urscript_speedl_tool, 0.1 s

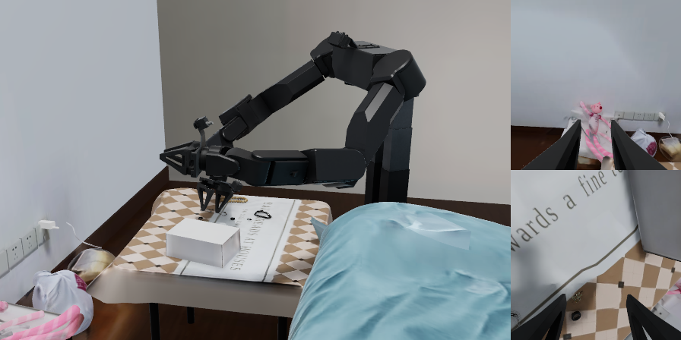R -142 771 1759, -24 91 -35, -67 -41 -62, 59. L -218 472 1403, -98 -5 18, 18 0 98, 29. Camera 832, 0 34 94, 100 0 0

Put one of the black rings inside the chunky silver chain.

speedl(in_tool([-0.090, -0.029, 0.008, 0.59, -0.20, 0.34]), a=5) # right
rq_move(125) # right
speedl(in_tool([0.000, 0.000, 0.000, 0.00, 0.00, 0.00]), a=5) # left
rq_move(178) # left
